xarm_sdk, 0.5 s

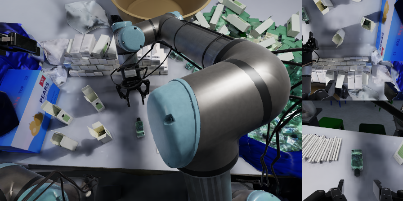R 379 82 72, -65 -13 -75, -19 98 0, 56. L 374 352 402, 44 -1 -90, 2 100 0, 88. Camera 70 -6 756, 43 3 -90, 3 -100 -2
right.set_servo_cartesian([379.0, 81.7, 71.6, -179.9, -41.8, -168.9])
right.set_gripper_position(547)
left.set_servo_cartesian([374.1, 352.0, 401.9, -179.9, 26.3, 178.7])
left.set_gripper_position(850)

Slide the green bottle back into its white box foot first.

right.set_servo_cartesian([332.0, 74.2, 17.7, -179.8, -41.9, -168.4])
right.set_gripper_position(545)
